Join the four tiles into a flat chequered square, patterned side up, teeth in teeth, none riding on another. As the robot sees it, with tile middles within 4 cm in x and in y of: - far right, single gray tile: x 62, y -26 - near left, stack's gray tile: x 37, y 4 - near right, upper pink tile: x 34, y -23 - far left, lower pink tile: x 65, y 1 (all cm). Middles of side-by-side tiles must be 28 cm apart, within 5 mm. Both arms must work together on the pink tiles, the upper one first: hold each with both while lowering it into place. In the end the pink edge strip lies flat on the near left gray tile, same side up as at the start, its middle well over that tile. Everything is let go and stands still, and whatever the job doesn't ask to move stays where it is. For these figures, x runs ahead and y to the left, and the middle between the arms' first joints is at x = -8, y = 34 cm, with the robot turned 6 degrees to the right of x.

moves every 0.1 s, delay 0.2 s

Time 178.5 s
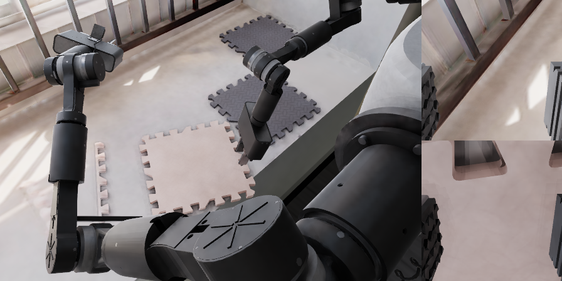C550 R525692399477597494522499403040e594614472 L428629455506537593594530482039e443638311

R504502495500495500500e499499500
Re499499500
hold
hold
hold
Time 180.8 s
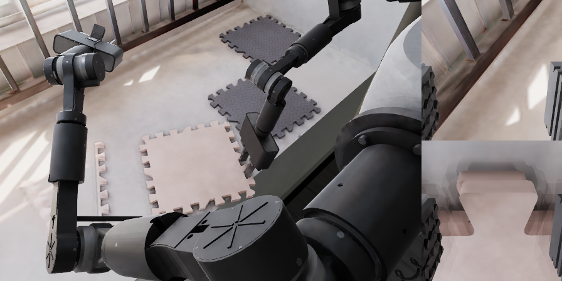C550 R526699398478597493529499404040e593612472 L428629455506537593594530482039e443638311

R500503500e497496499
R500503500e497495499
R500502502
R500502501
hold
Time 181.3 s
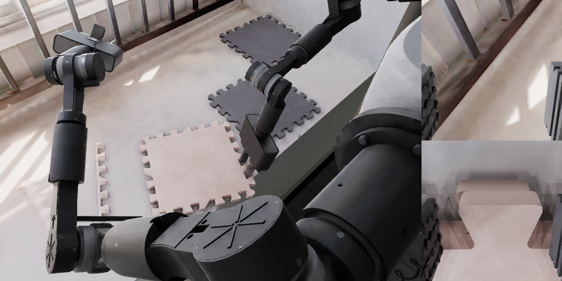C550 R527701398478597493529499404040e592612471 L428629455506537593594530482039e443638311

hold
hold
hold
hold
R500501500
R501501499
R502501500
R502502500
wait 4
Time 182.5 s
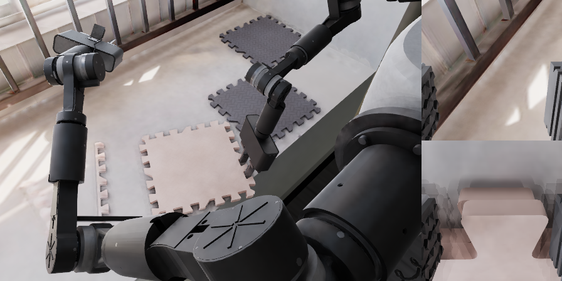C550 R527701399478597493529500404040e593612472 L428629455506537593594530482039e443638311

R500500500500499500460
R500500500500499500460
R500500500500500500476
R500500500500500500476
R500500500500500500476
R500496501
R500492502
R499476501
R499462501
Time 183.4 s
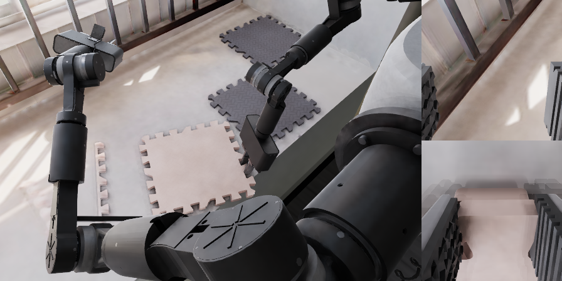C550 R527701399478597493529500404025e592610472 L428629455506537593594530482039e443638311

R498456501
R498455501
R497473501
R497492501
hold
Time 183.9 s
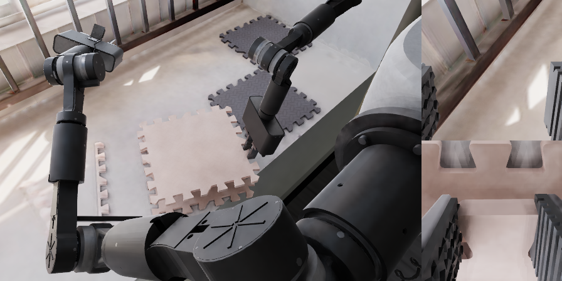C550 R527681399478597493529499404025e591601474 L428629455506537593594530482039e443638311

hold
R499499501500502500490e500500500
R496499505500505500490e501501501
R491498510499508500490e502502502
R488496515498512501490e504503504
R484495521497517501490e506505505
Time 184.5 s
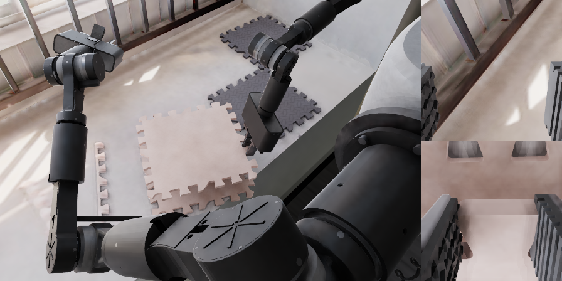C550 R526681401478597494523499403025e592601475 L428629455506537593594530482039e443638311

R482495525496521500490e507506505
R480494531496524501490e507507506
R479493538496527501490e509507507
R480494543495530501490e510508508
R481494549494533501490e511509509
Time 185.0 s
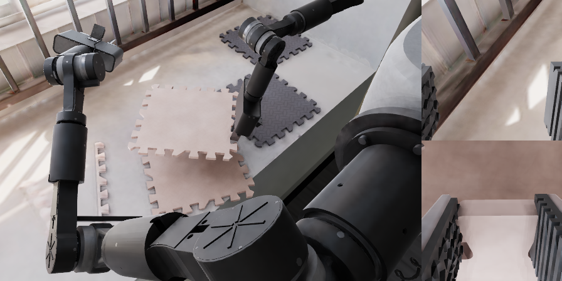C550 R515678415474597498482493402025e595604478 L428629455506537593594530482039e443638311

R484495555494535500490e512509509
R487497560494537500490e512509509
R492498563493539500490e514510509
R497500567493541500490e515510510
R503502572493544499490e516510510
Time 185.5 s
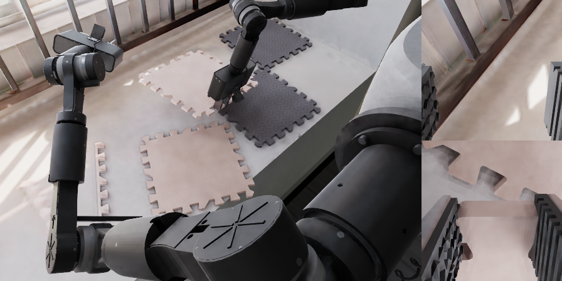C550 R507675445474597504424483437025e601608483 L428629455506537593594530482039e443638311

R509504573492544499490e516509510
R515506573492544499490e518509510
R523508573493545498490e518509510
R529510572493546498490e518509510
R535511569493546498490e519509510
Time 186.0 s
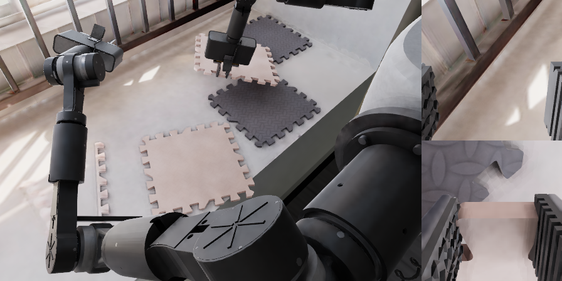C550 R512677484483598510404481519025e610613488 L428629455506537593594530482039e443638311

R542513567493546497490e519508510
R546514562494545496490e518507509
R548514556494544496490e518507508
R551515550494542496490e518506508
R553515545495541495490e518505508
